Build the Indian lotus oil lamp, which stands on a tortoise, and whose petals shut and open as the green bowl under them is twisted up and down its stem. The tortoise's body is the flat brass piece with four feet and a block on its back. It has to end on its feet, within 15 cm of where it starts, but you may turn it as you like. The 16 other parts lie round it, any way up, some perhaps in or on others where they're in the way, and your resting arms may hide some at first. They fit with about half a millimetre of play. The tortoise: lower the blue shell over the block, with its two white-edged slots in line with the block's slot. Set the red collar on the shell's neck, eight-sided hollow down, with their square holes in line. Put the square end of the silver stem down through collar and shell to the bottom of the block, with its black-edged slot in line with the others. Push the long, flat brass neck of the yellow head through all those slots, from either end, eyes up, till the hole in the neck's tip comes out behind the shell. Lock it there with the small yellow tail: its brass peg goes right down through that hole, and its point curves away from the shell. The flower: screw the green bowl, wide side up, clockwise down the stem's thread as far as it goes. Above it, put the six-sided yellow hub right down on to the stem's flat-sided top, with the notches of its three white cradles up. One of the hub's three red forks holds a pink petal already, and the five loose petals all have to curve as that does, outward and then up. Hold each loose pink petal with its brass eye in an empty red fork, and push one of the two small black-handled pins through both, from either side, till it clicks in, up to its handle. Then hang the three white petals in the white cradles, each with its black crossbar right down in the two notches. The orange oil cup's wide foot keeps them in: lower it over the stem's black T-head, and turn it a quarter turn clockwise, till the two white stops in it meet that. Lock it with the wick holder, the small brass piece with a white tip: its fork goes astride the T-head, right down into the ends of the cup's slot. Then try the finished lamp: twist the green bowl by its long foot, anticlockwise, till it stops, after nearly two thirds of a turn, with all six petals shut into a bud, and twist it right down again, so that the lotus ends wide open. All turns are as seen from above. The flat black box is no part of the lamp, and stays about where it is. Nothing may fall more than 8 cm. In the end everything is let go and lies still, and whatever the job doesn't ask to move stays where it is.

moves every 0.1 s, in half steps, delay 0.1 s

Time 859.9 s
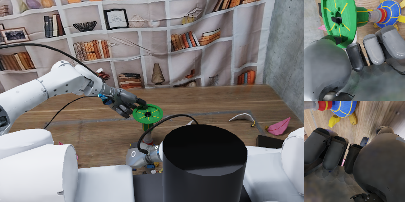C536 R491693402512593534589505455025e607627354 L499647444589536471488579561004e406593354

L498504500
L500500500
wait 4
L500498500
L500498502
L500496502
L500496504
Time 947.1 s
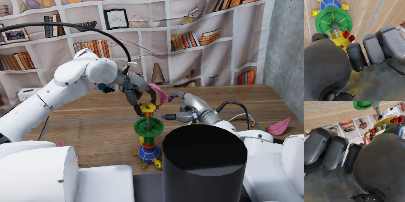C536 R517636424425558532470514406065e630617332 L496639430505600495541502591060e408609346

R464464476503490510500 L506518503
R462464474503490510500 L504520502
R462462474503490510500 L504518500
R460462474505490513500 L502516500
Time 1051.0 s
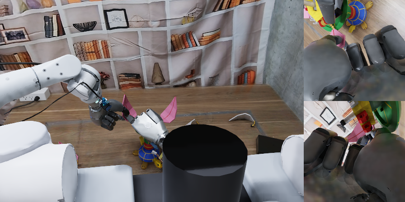C536 R488654427473552581548580464008e596646317 L479655438582557510442579521002e402581352

hold
hold
R500500500500500500514
R500500500500500500514
R500500500500500500509
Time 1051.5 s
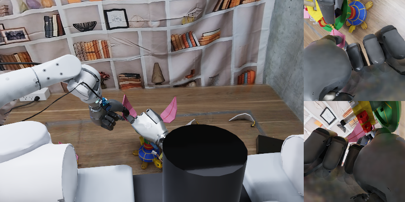C536 R488654427473552581548580464012e596646317 L479655437582557509443579521002e402581352

hold
hold
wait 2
R496500496
R493500491
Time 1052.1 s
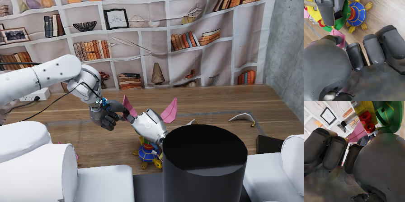C536 R488654427474552581548580464017e596646317 L480655437582557509443579521002e402581352

R489500487
R488500483
R490498483
R490498483
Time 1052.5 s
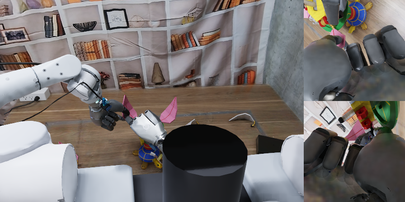C536 R487654425474552581548580464017e596647316 L479655437582557509443579521002e402581352

R491498487
R491498487
R493496485
R493496487
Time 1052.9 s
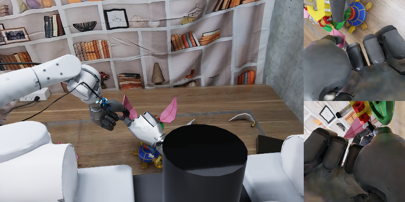C536 R486654423474552581548580464017e595647315 L479655437582557509443579521002e402581352

R497500492490500503489
R502502498481502506489
R502498496479502508500
R502498496479502506500
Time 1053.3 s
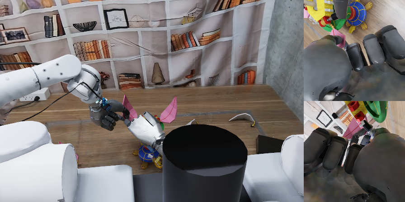C536 R485655422473559576546577457005e595647314 L479655437582557509443579521002e402581352

R499498494479502506500
R499498494479502508500
R499500494479502508500
R501502494479504506500
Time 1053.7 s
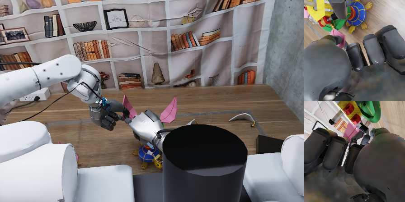C536 R485656421471569566542571444005e595647313 L479655437582557509443579521002e402581352

R504498500490502503500
R505496507
R505498507
R503498508
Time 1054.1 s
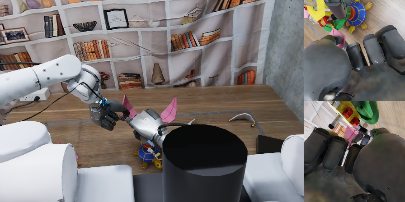C536 R486656421471573562540568438005e594647313 L479655437582557509443579521002e402581352

R503500508
R505500509
R507498509
R509498511
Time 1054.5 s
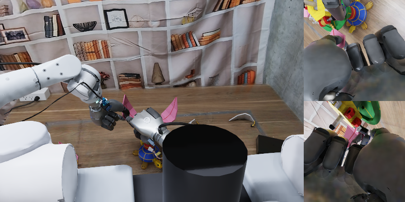C536 R486656422470573561540568439005e594647314 L479655437582557509443579521002e402581352

R509498513
R507496515
R500500500500500500500
R500500500
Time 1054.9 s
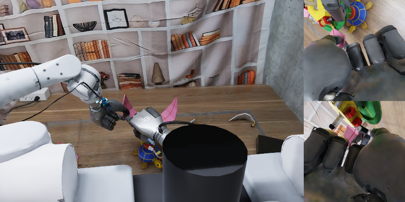C536 R486656423469573561540568439005e594647315 L479655438582557510443579521002e402581352

hold
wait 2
R500504496504504498500 L500500500500502500524
R497508492506506499500 L500500498500502500524
R497510492506506499500 L492492499500500500515
